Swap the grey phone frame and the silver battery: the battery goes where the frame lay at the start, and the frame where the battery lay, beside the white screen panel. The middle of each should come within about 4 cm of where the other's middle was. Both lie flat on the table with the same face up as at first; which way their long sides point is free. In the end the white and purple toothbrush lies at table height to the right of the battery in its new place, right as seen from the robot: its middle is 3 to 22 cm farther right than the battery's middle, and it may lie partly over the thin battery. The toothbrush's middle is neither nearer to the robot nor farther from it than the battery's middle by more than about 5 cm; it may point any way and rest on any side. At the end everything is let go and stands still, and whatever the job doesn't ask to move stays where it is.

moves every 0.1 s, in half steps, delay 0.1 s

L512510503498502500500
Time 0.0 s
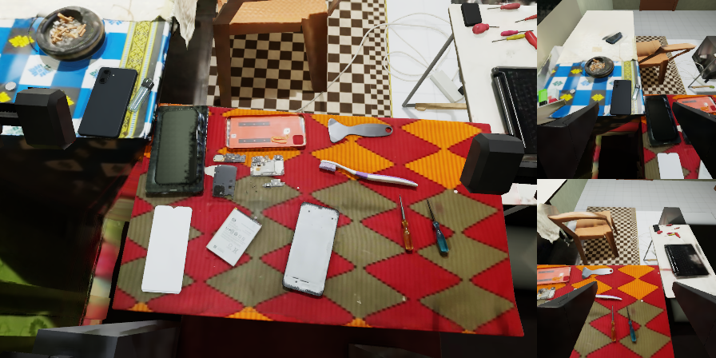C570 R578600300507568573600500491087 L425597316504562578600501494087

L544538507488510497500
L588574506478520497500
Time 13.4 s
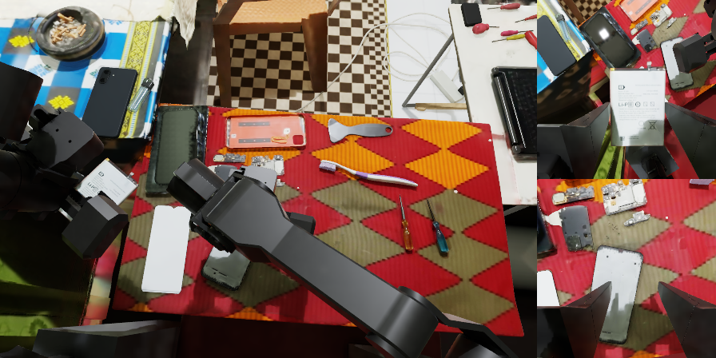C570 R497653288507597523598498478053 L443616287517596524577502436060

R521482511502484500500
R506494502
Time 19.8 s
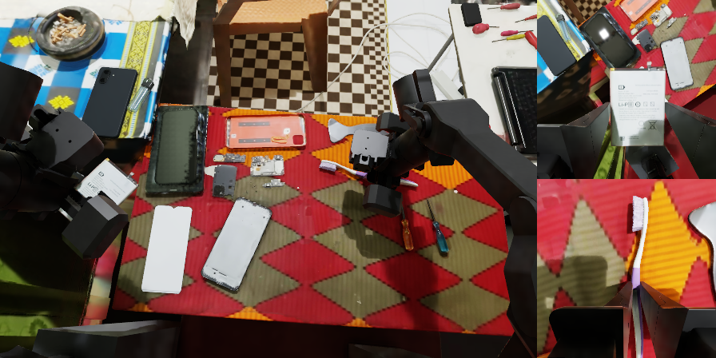C570 R546666313477597505527502596007 L443616287517596524577502436060

R506462494500526500493
R513460487500534500493
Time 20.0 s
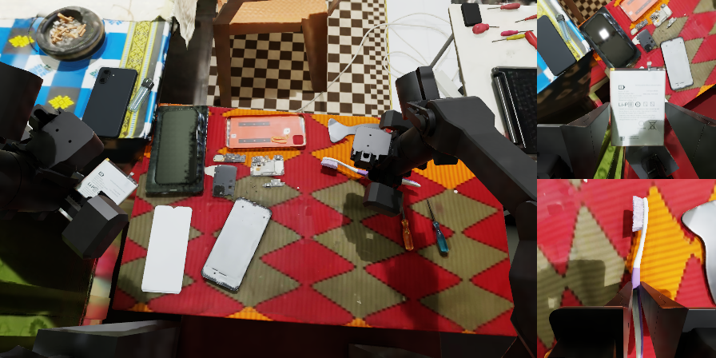C570 R547663313477597506533502594007 L443616287517596524577502436060

R519460479500536502493
R520466477500534502493
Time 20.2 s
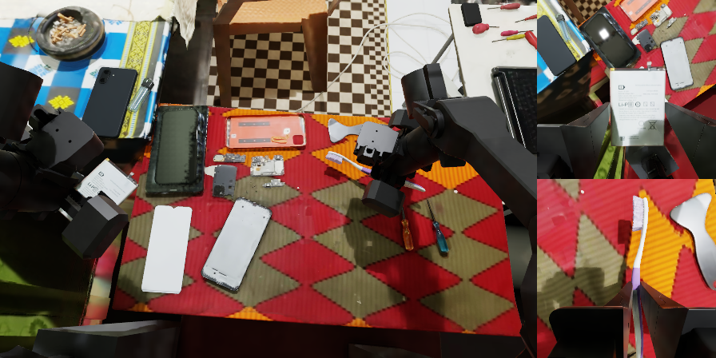C570 R548659312479597509544502590007 L443616287517596524577502436060

R519470481500530500493
R511486489500518500493
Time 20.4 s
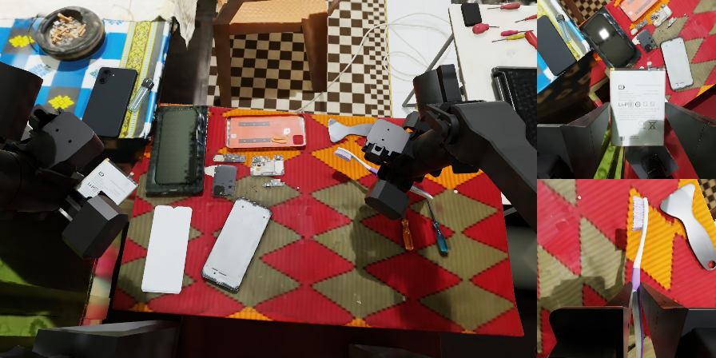C570 R551655310480597511554501584007 L443616287517596524577502436060

R502494498
hold
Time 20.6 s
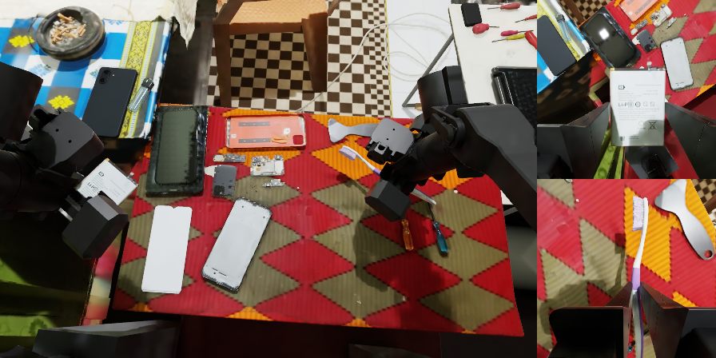C570 R551654309481597512559501581007 L443616287517596524577502436060

hold
hold
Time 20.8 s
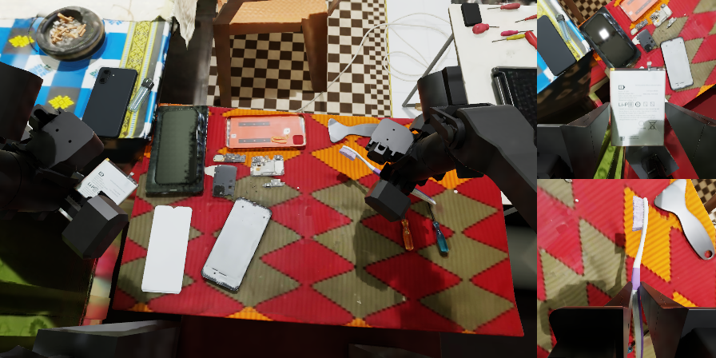C570 R551654309481597512559501581007 L443616287517596524577502436060

L510504505
L533516518
L568532535498500500490
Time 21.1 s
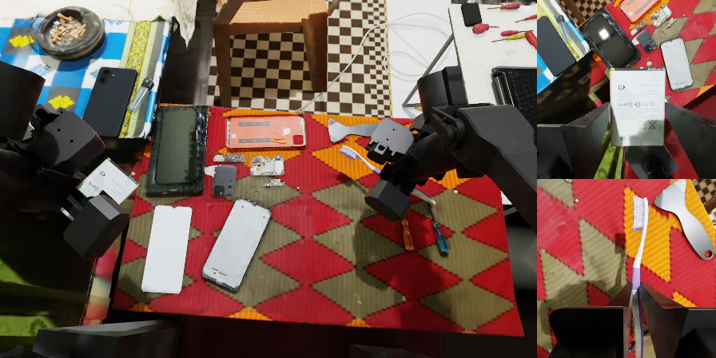C570 R551654309481597513559501581007 L444616288517596524577502436060

L603548543
L636566539496500502490
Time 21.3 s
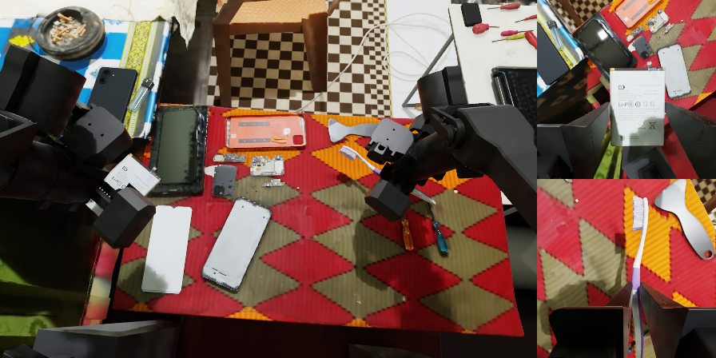C570 R551654309481597513559501581007 L452620292517596523577501436060

L663582525
L682596502
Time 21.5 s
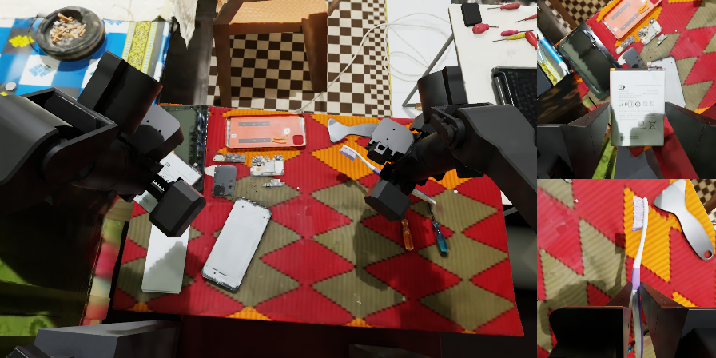C570 R551654309481597513559501581007 L467627295517596522577501436060

L686606476
L682612450500500498490
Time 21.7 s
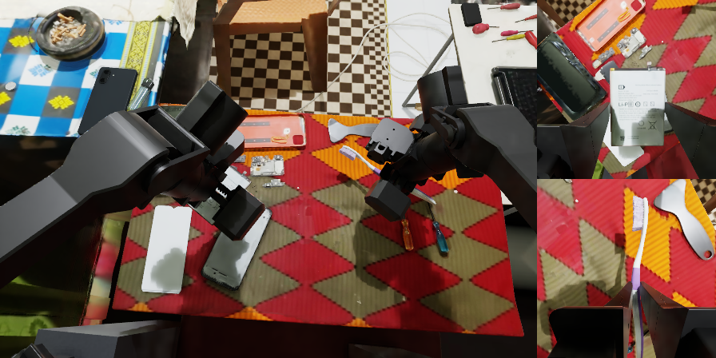C570 R551654309481597513559501581007 L485638294516596522577501436060

L661608431
L631596425500500498490
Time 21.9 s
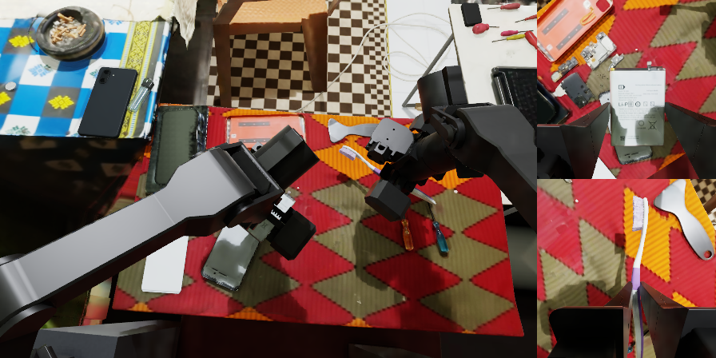C570 R551654309481597513559501581007 L503649289516596522577501436060

L595574436
L555546460502498498490
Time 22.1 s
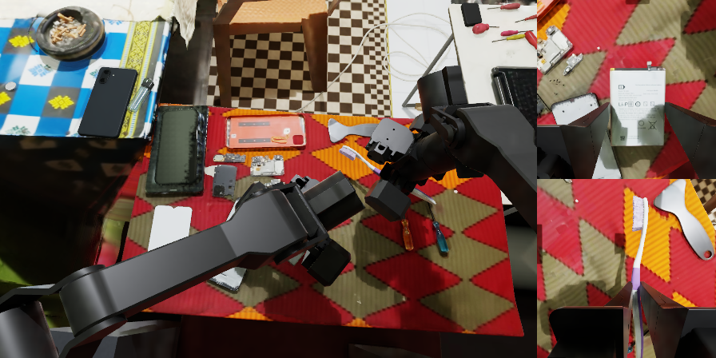C570 R551654309481597513559501581007 L515659281517596522577501436060

L521520485
L504504498
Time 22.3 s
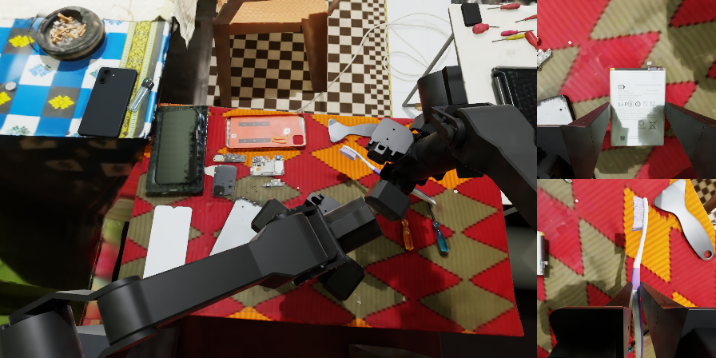C570 R551654309481597513559501581007 L519663277517596523577501436060

hold
hold
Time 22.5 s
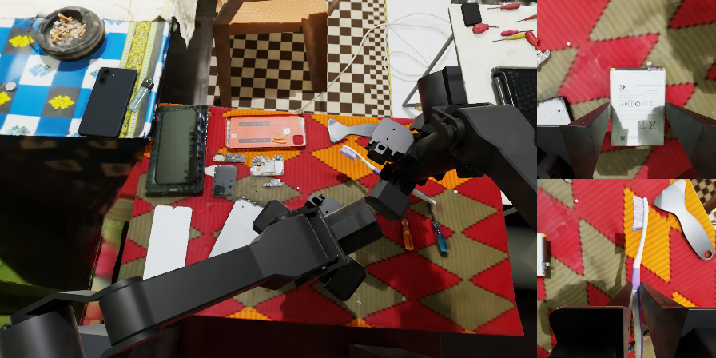C570 R551654309481597513559501581007 L519663278517596523577501437060

hold
L500510500
L500518500
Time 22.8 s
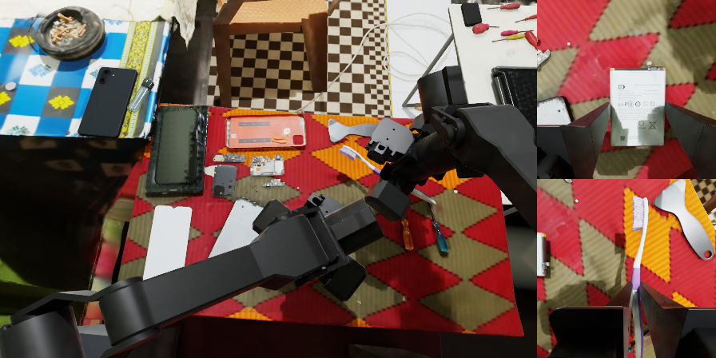C570 R551654309481597513559501581007 L519663278517596523577501437060

L498522500
L498516500
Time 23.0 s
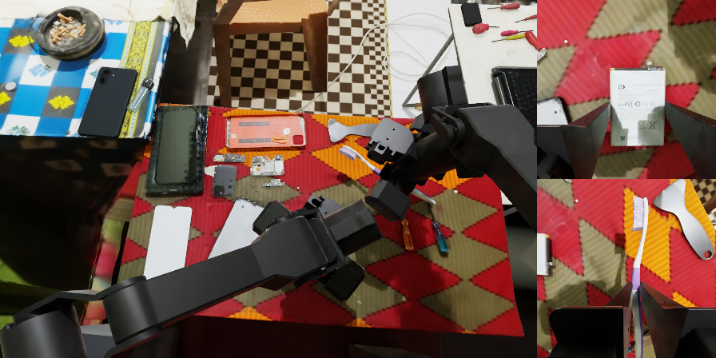C570 R551654309481597513559501581007 L519665277517596523577501437060

L498512500
L500508498
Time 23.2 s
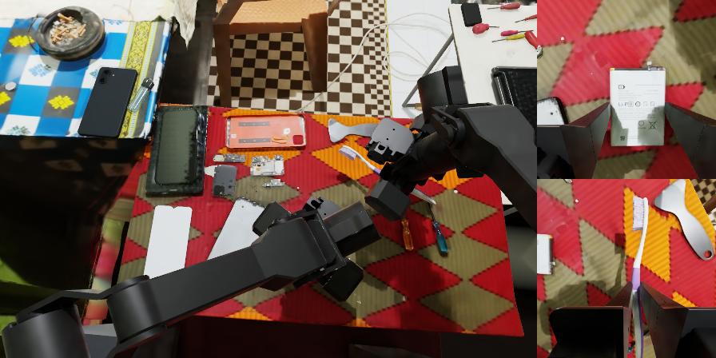C570 R551654309481597513559501581007 L519666277517596523577501437060

L500504498498500500514
L500502500498500500511
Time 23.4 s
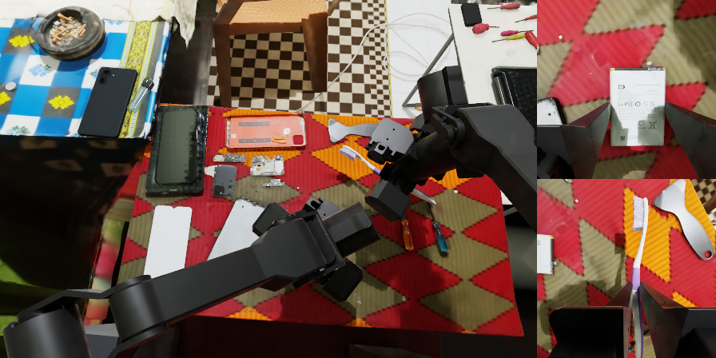C570 R551654309481597513559501581007 L519667277517596523577501437061

L500500500500502500507
L500502500500500500495
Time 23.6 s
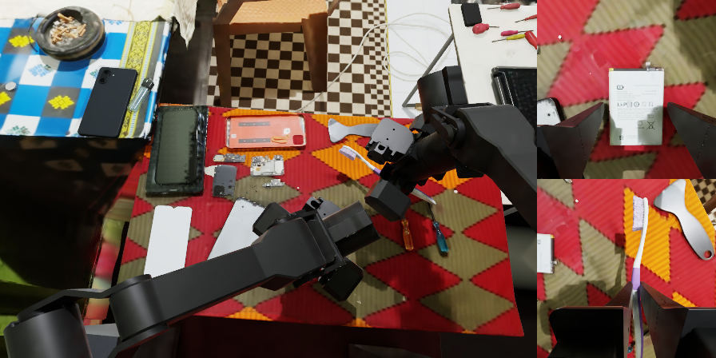C570 R551654309481597513559501581007 L519667277518596523577501437070

hold
hold
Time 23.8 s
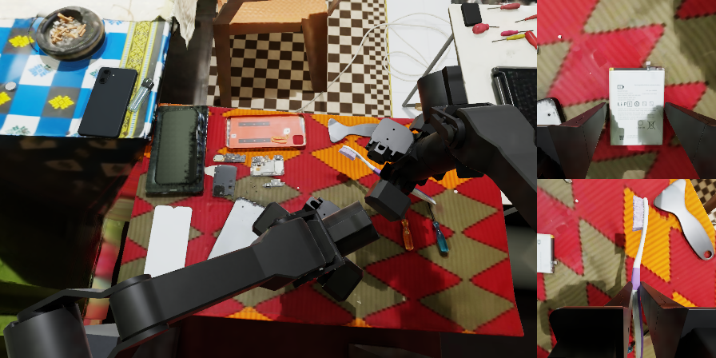C570 R551654309481597513559501581007 L519667277517596522577501436069

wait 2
L496484500
L494468502
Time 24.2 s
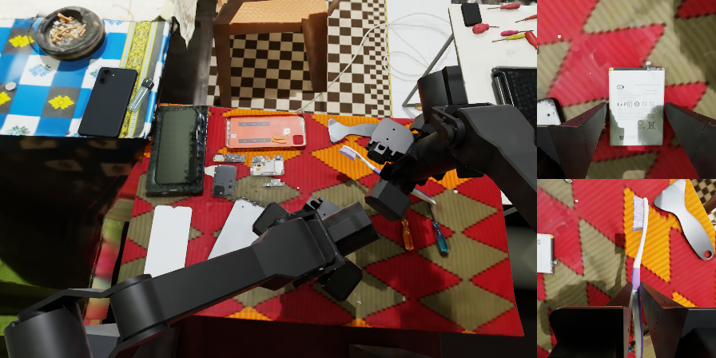C570 R551654309481597513559501581007 L519667277517596522577501436069

L470452502
L447446506
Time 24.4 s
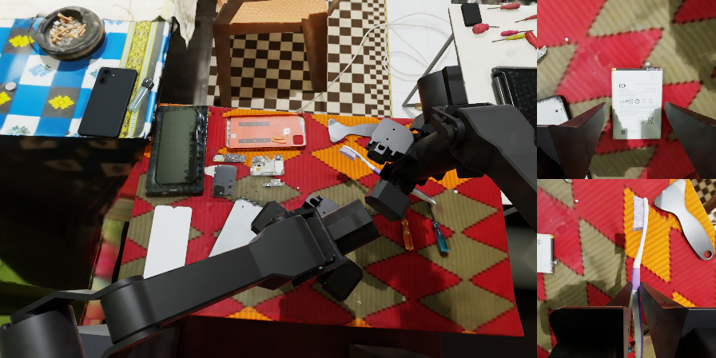C570 R551654309481597513559501581007 L518663278517596523577501437069

L425444505500502500517
L415444508502502500517
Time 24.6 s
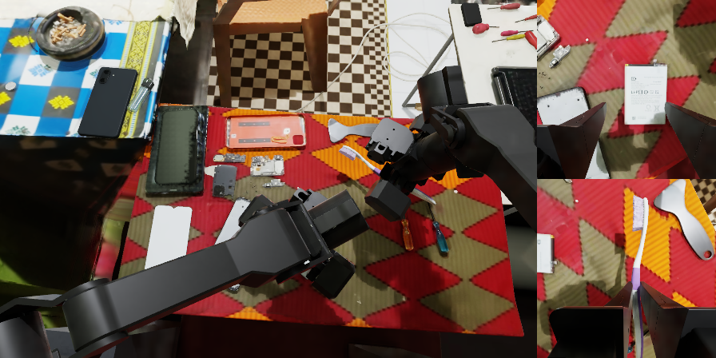C570 R551654309481597513559501581007 L512657278518596523578501437074

L411444508502500500507
L409444508
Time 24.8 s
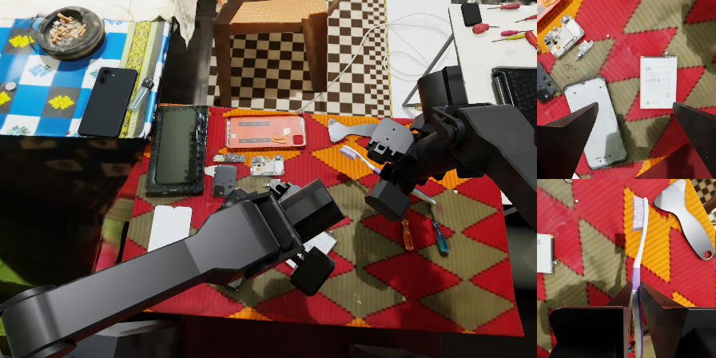C570 R551654309481597513559501581007 L504651279518596523577501436087

L411446506
L413446506
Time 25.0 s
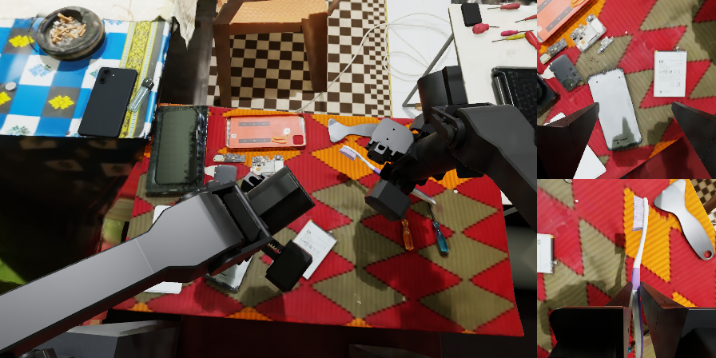C570 R551654309481597513559501581007 L495645280518595524578501437086

L427454505
L440462504
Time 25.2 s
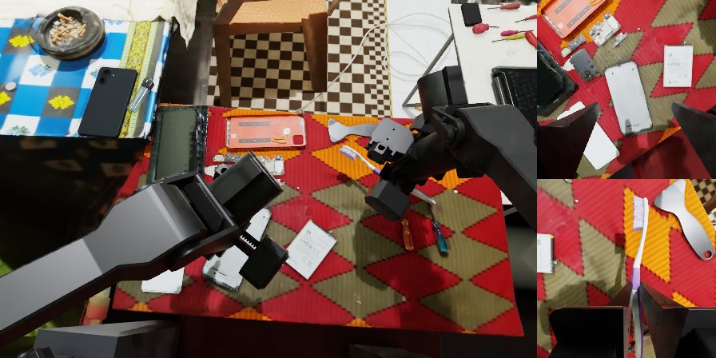C570 R551654309481597513559501581007 L487640281518595524578501437086

L468482502
L490496499
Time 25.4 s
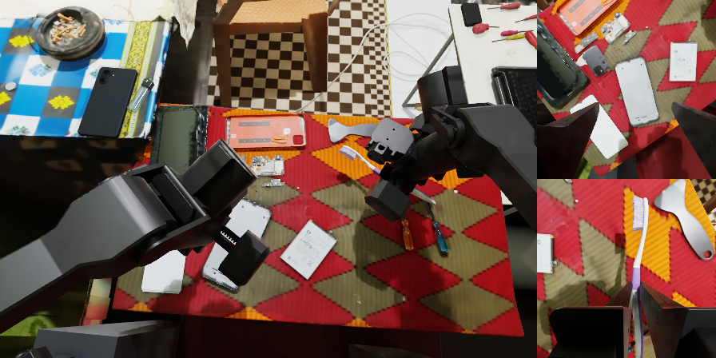C570 R551654309481597513559501581007 L482636282518595524578501437086

hold
hold
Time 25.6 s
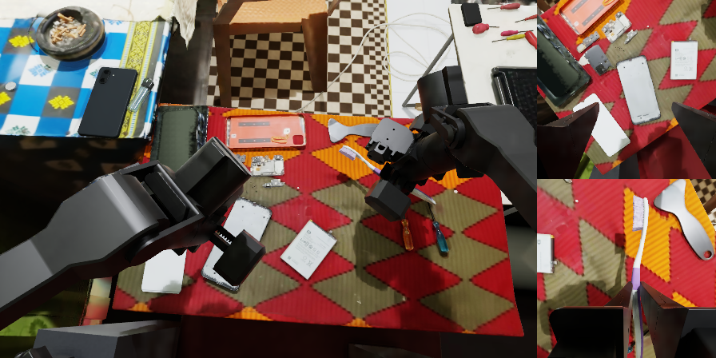C570 R551654309481597513559501581007 L481636282518595524577501436086

hold
R498500494
R489502481500508500494
R480506463498516500493
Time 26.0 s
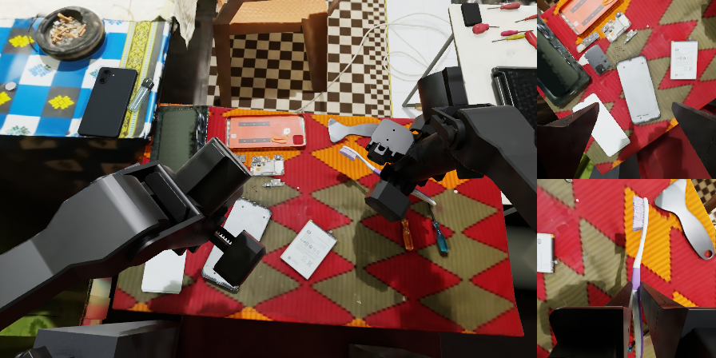C570 R551654308481597513559501581007 L481636281518595523577501436086

R471512448496524500493
R468516434496530500493
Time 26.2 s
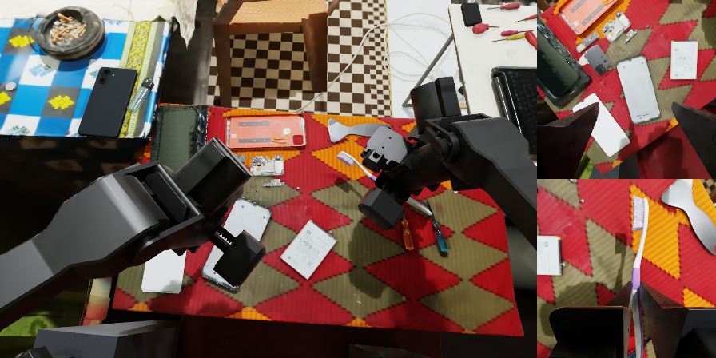C570 R549655304482597513564501577007 L481636281518595523577501436086

R469520424498534500494
R473522418500534500493
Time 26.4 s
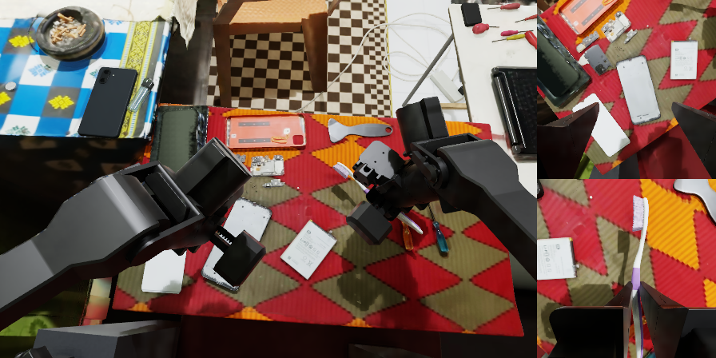C570 R546656297485598514572501570007 L481636281518596523577501436086

R481524421502534502494
R487526427502532502493
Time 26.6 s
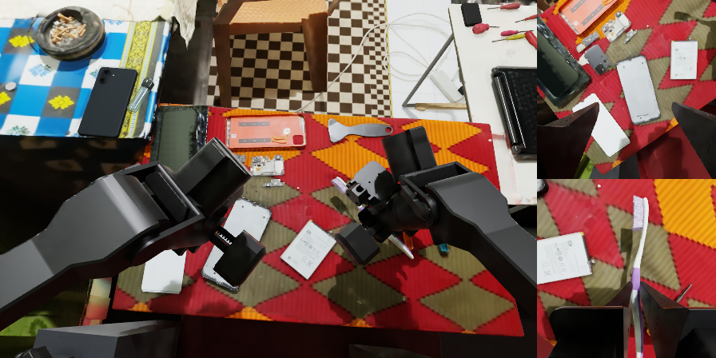C570 R544658289487598517580500561007 L481636281518596523577501436086

R492526433500528502494
R495522450502522502494
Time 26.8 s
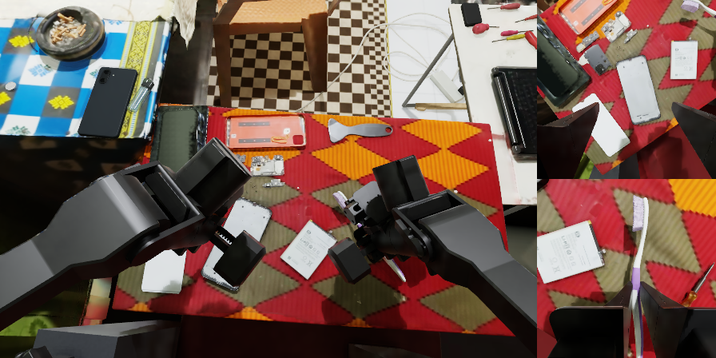C570 R543660282489598519586500552007 L481636281518596523577501436086

R498512470502514502494
R501506488
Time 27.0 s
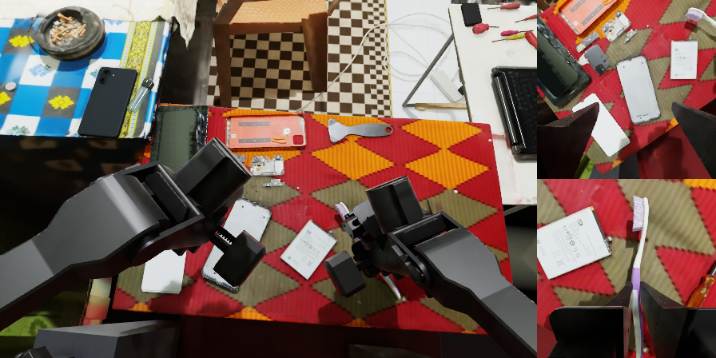C570 R542662277490597520589500546007 L481636281518596523577501436086

hold
hold
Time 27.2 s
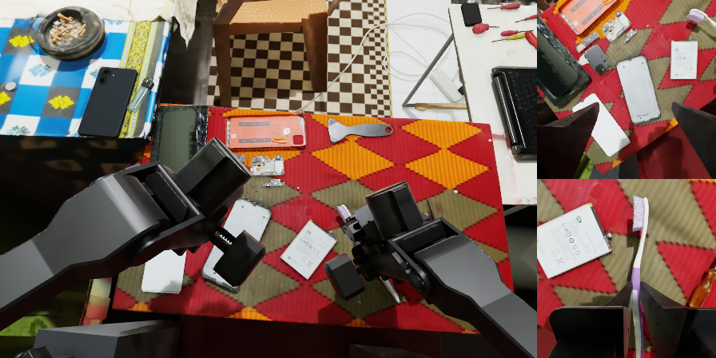C570 R542662276490597521590500544007 L481636281518596523577501436086

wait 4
R500508500
R500518500
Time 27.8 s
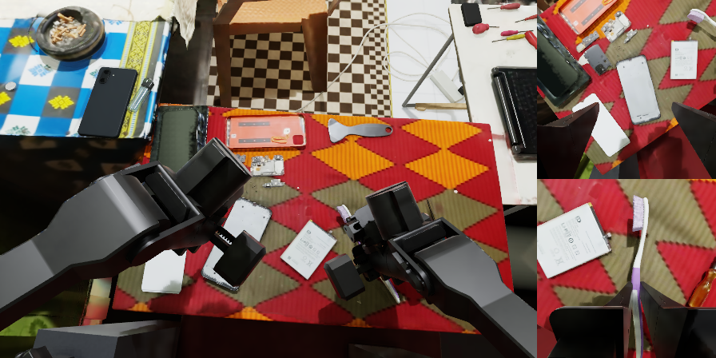C570 R543663276490597521590500544007 L481636281518596523577501436086

R500518500
R500516500
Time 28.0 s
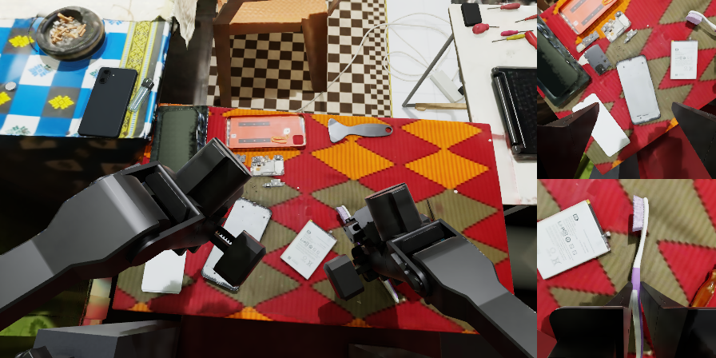C570 R543664276490597521590500544007 L481636281518596523577501436086

R500512500
R500508498
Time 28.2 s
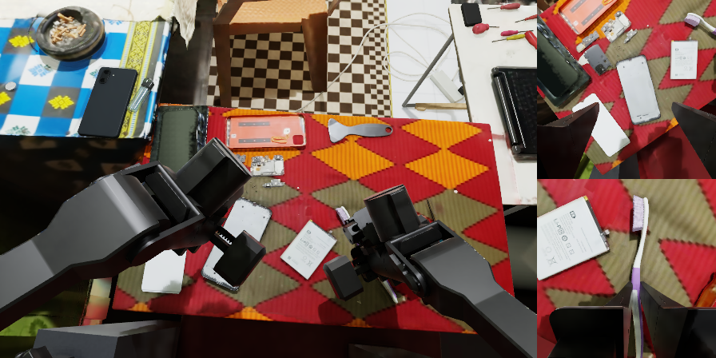C570 R543666276490597521590500544007 L481636281518596523577501436086

R500502500500500500524
R500502500500500500524
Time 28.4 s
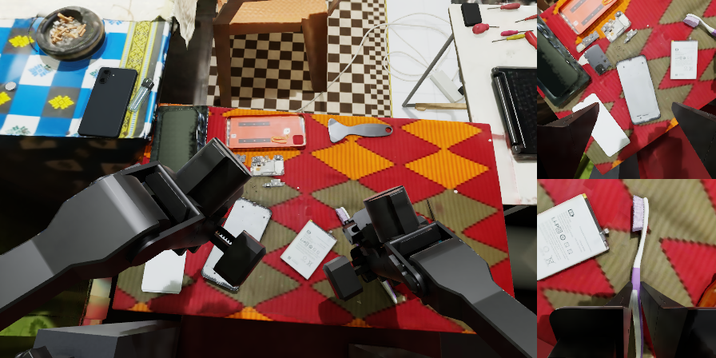C570 R543666276490597521590500544008 L481636281518596523577501436086

R500502500500500500520
hold
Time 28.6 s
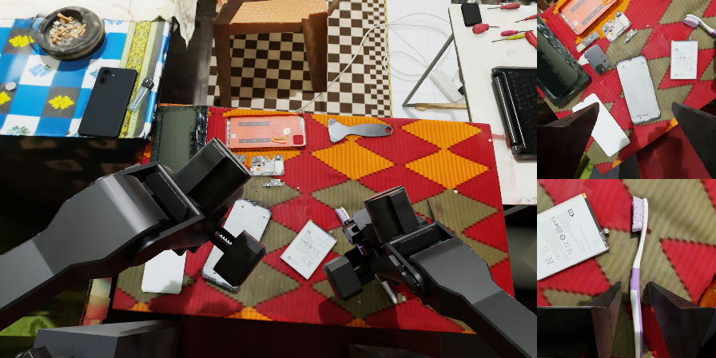C570 R543666276490597521590500544030 L481636281518596523577501436086

hold
hold
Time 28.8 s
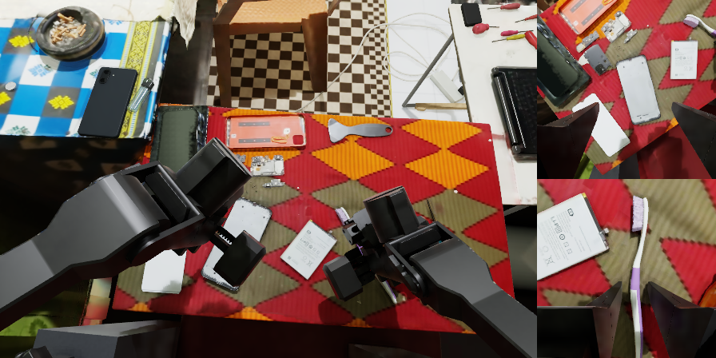C570 R543667276490597521590500544029 L481636281518596523577501436086

R502486500
R504470498
R526452500500500500540
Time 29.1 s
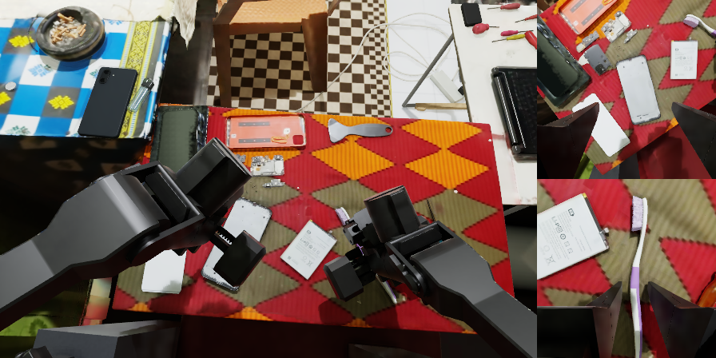C570 R543665276490597521590500544029 L481636281518596523577501436086

R548446497500500500540
R569446495500500498540
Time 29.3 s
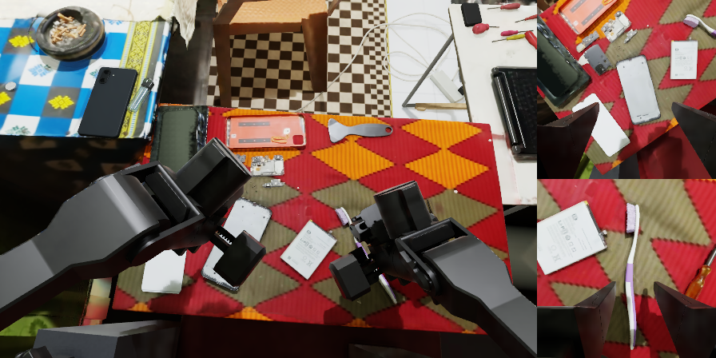C570 R544662276490597521590500544043 L481636281518596523577501436086

R577444493502498498521
R569454495502500500507
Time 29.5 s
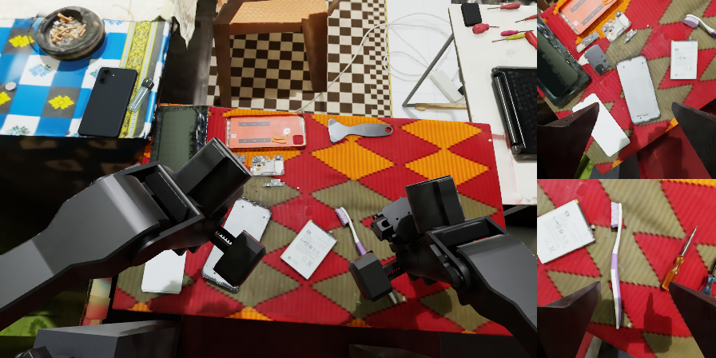C570 R553655275490597520590500544082 L481636281518596523577501436086

R556462496
R528480498
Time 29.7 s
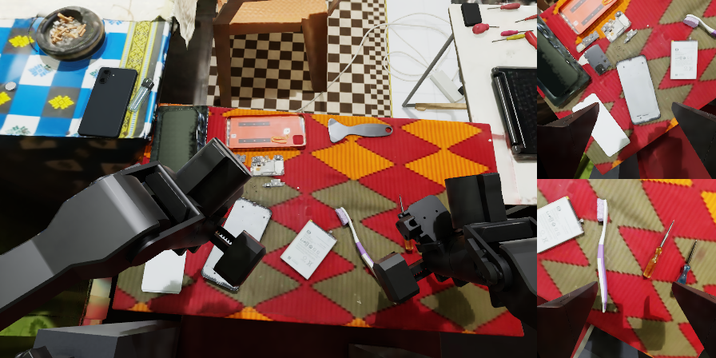C570 R559650275490597521590500544085 L481636281518596523577501436086

R510492501
hold
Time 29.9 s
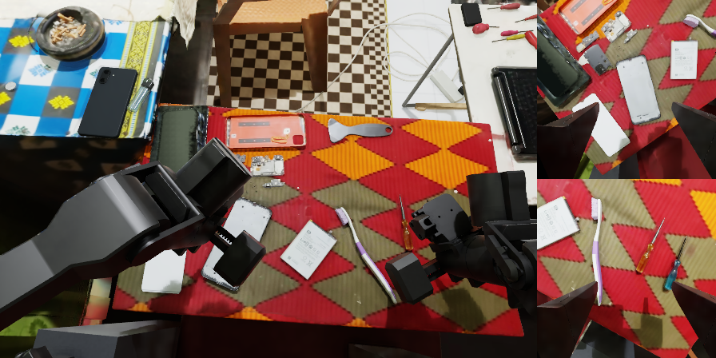C570 R562649275489597521590500544085 L481636281518596523577501436086

hold
hold
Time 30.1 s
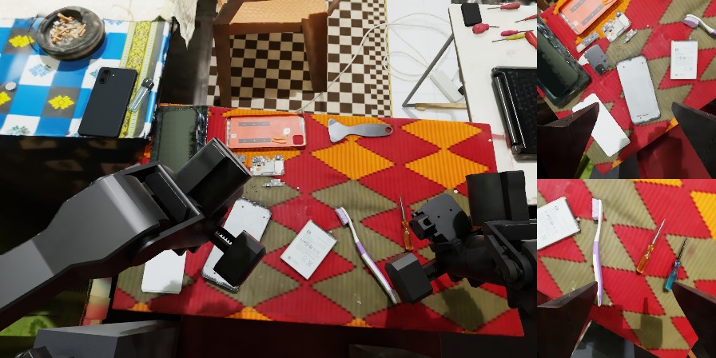C570 R562649275489597521590500544085 L481636281518596523577501436086

hold
hold
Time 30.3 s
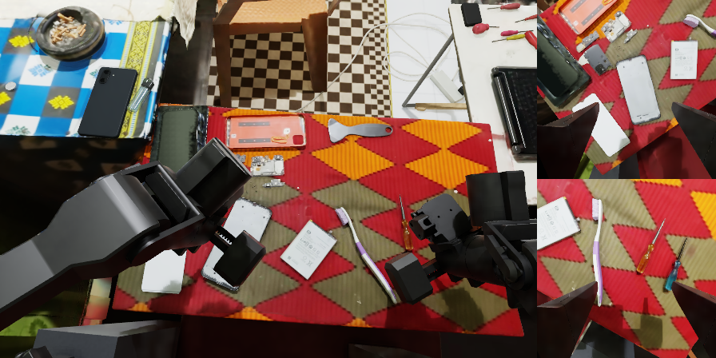C570 R562649275489597521590500544085 L481636281518596523577501436086

hold
hold
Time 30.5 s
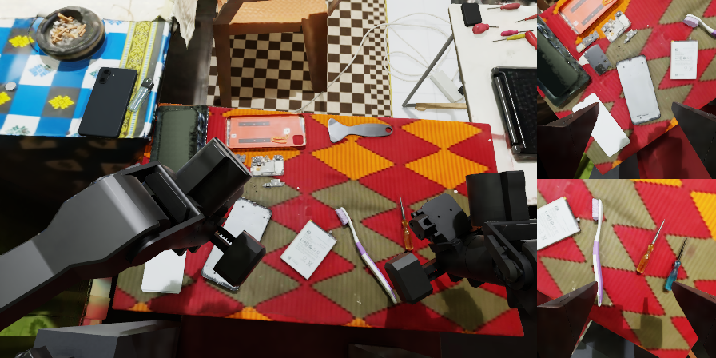C570 R562649275489597521590500544085 L481636281518596523577501436086

hold
hold
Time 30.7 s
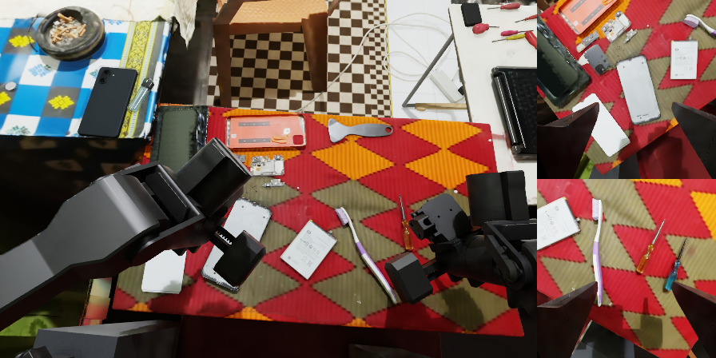C570 R562649275489597521590500544085 L481636281518596523577501436086

hold
hold
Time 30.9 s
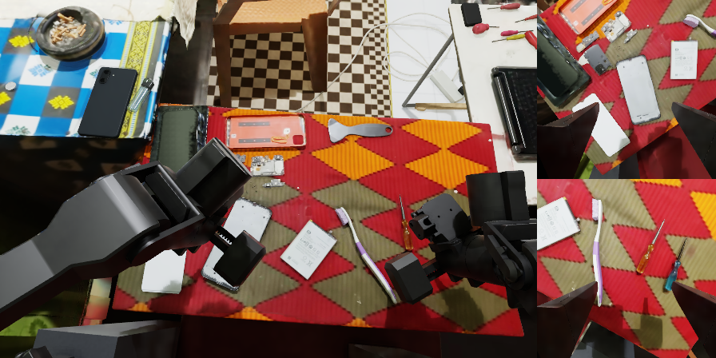C570 R562649275489597521590500544085 L481636281518596523577501436086

hold
hold
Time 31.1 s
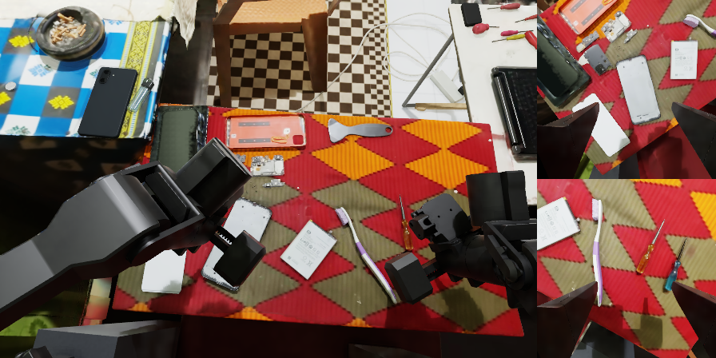C570 R562649275489597521590500544085 L481636281518596523577501436086

done
